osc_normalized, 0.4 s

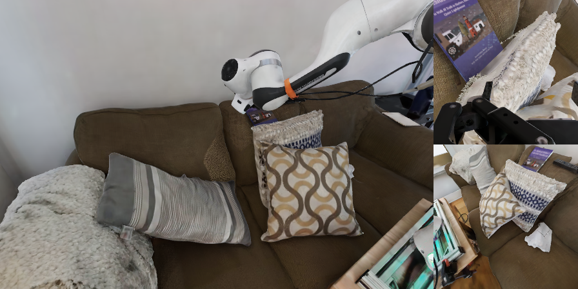R 673 82 503, 18 -80 -57, -75 -49 45, 88. Camera 77 734 871, 69 -45 -57, -52 -85 5

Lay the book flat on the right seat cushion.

[0.355, 0.062, -0.171, -0.177, 0.278, 0.421, -1.00]
